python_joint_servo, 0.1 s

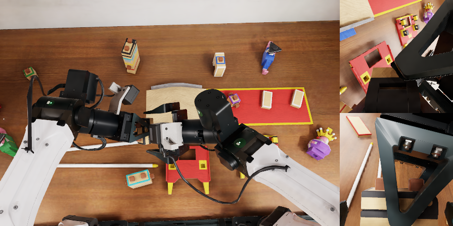R joints 38 79 47 1 -39 -49, 242 72 220, 15 90 -40, 90 4 43, 93. L joints -9 80 63 -61 51 5, 248 83 214, 2 -79 -61, -32 -58 75, 31. Camera 66 30 793, 36 -1 -93, -3 -100 0
right.servo_j([0.659, 1.373, 0.816, 0.019, -0.673, -0.858])
right.gripper.move(0.093)
left.servo_j([-0.155, 1.393, 1.105, -1.057, 0.892, 0.087])
left.gripper.move(0.031)

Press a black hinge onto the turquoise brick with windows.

right.servo_j([0.588, 1.298, 0.799, -0.060, -0.729, -0.898])
left.gripper.move(0.000)
